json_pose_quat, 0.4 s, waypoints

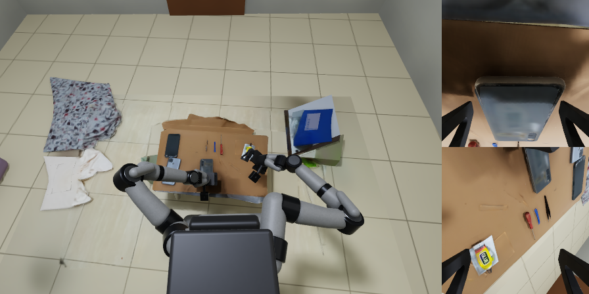R 385 -124 164, 29 58 -76, 31 69 65, 85. L 352 100 25, 33 -2 -94, 1 100 -2, 82. Camera -118 -5 1226, 49 2 -87, -1 -100 -2
{"right": {"position": [0.385, -0.124, 0.164], "rotation": [0.085, 0.203, 0.915, 0.339], "gripper": 0.085}, "left": {"position": [0.352, 0.100, 0.025], "rotation": [0.166, 0.003, 0.986, -0.008], "gripper": 0.082}}

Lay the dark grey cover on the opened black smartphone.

{"right": {"position": [0.386, -0.124, 0.164], "rotation": [0.085, 0.202, 0.916, 0.337], "gripper": 0.088}, "left": {"position": [0.346, 0.129, 0.087], "rotation": [0.172, 0.004, 0.985, -0.001], "gripper": 0.083}}
